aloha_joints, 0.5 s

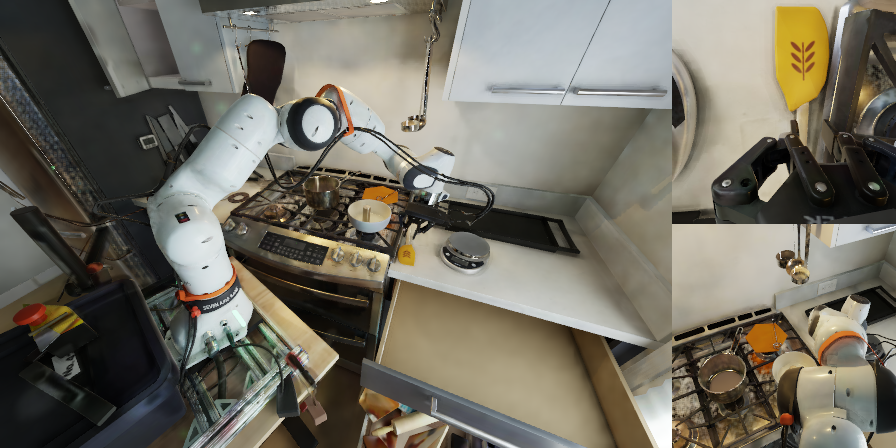R joints -7 50 -16 -81 22 121 -57, 661 -210 46, -7 13 -99, -42 89 15, 31. Camera -74 -518 648, 58 57 -59, 69 -73 -2
[-0.119, 0.871, -0.284, -1.408, 0.391, 2.120, -0.998, 0.36]

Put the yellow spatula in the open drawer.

[-0.126, 0.928, -0.268, -1.348, 0.392, 2.130, -1.010, 0.36]
